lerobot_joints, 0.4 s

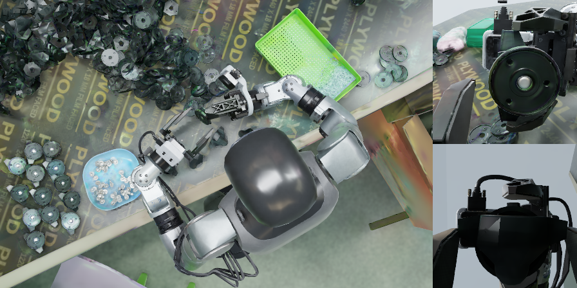R joints -27 -22 19 11 92 55 45, 218 29 158, 20 93 30, 10 28 -95, 60. L joints -3 25 5 -17 -22 -3 -72, 209 49 160, 25 -97 3, -95 -25 -17, 61. Camera 83 85 1195, 6 -4 -100, -51 -86 1
{"right_j1.pos": -26.5, "right_j2.pos": -21.8, "right_j3.pos": 18.6, "right_j4.pos": 10.9, "right_j5.pos": 91.8, "right_j6.pos": 55.0, "right_j7.pos": 45.0, "right_grip.pos": 73, "left_j1.pos": -3.1, "left_j2.pos": 24.6, "left_j3.pos": 4.7, "left_j4.pos": -17.4, "left_j5.pos": -22.0, "left_j6.pos": -3.3, "left_j7.pos": -72.1, "left_grip.pos": 74}

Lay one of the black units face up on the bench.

{"right_j1.pos": -26.5, "right_j2.pos": -21.8, "right_j3.pos": 18.6, "right_j4.pos": 10.9, "right_j5.pos": 91.8, "right_j6.pos": 55.1, "right_j7.pos": 45.0, "right_grip.pos": 59, "left_j1.pos": -4.0, "left_j2.pos": 24.0, "left_j3.pos": 2.1, "left_j4.pos": -18.0, "left_j5.pos": -20.1, "left_j6.pos": -2.3, "left_j7.pos": -69.5, "left_grip.pos": 40}
